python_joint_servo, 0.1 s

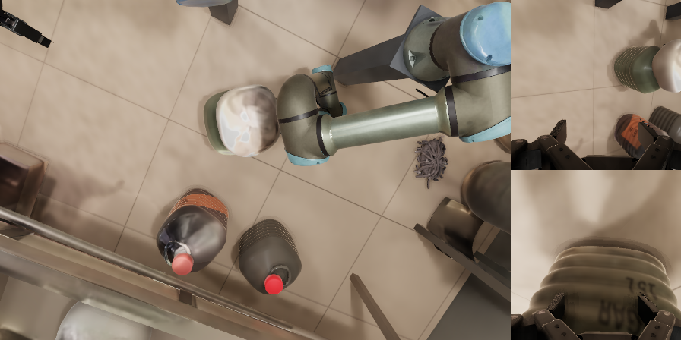R joints 221 32 86 -242 -102 2, -331 -55 142, -22 54 -81, -82 -56 -15, 87. L joints 206 -59 114 -129 -71 -65, -402 621 637, -18 -41 -89, 1 -91 42, 87. Camera -314 85 1531, -18 -14 -97, 43 -90 5
right.servo_j([3.861, 0.552, 1.504, -4.230, -1.772, 0.030])
right.gripper.move(0.087)
left.servo_j([3.591, -1.022, 1.995, -2.243, -1.231, -1.127])
left.gripper.move(0.087)

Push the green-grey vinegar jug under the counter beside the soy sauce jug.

right.servo_j([3.866, 0.544, 1.501, -4.234, -1.779, 0.039])
right.gripper.move(0.088)
